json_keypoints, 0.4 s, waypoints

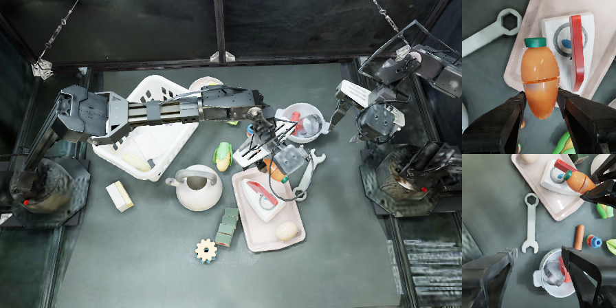R 53 -278 187, -22 41 -89, 44 85 28, 51. L 13 -113 113, -19 -22 -96, -59 80 -7, 27. Camera -317 -25 862, 44 0 -90, -3 -100 -2
{"right": {"points": [79.4, -327.2, 293.4, 37.4, -308.5, 177.0, 69.1, -248.0, 197.1]}, "left": {"points": [36.2, -87.0, 227.7, -0.5, -94.8, 111.3, 27.2, -132.2, 114.4]}}

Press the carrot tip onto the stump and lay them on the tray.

{"right": {"points": [95.1, -335.4, 270.8, 49.6, -320.9, 155.0, 84.2, -260.3, 171.2]}, "left": {"points": [54.8, -107.1, 180.0, 9.0, -116.1, 68.1, 24.6, -147.1, 69.6]}}
